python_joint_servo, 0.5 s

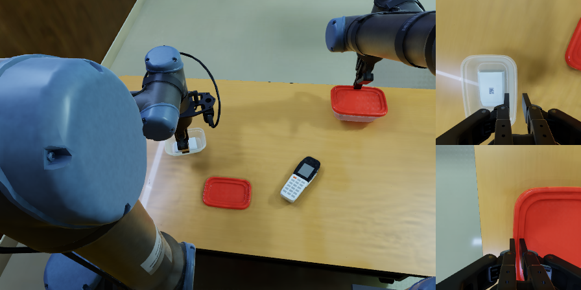R joints -77 -121 -91 -58 90 103, 665 -291 66, 1 0 -100, -100 2 -1, 8. L joints -84 -89 -135 -45 90 77, 386 212 56, 1 0 -100, -95 -31 -1, 20. Camera -105 2 760, 58 13 -81, 14 -99 -7
right.servo_j([-1.346, -2.103, -1.585, -1.018, 1.567, 1.793])
right.gripper.move(0.008)
left.servo_j([-1.470, -1.553, -2.361, -0.792, 1.571, 1.339])
left.gripper.move(0.020)

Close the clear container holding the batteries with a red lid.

right.servo_j([-1.346, -2.108, -1.588, -1.011, 1.567, 1.802])
right.gripper.move(0.023)
left.gripper.move(0.019)
